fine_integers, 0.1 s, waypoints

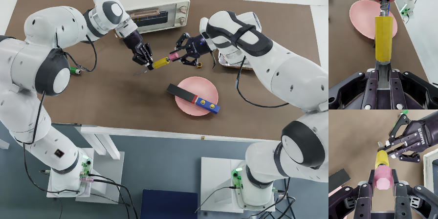R 395 -18 196, -3 76 -65, 81 40 43, 28. L 390 78 116, -49 -59 -65, -87 28 40, 17. Camera -223 -1 1111, 38 1 -92, 7 -100 2
39480,-1835,19559,-11419,-22654,-10172,2819,39013,7761,11620,14968,-17203,1737,1658

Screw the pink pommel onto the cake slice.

39296,-1327,18885,-11511,-22550,-10071,38,38942,7786,11678,14927,-17210,1732,0
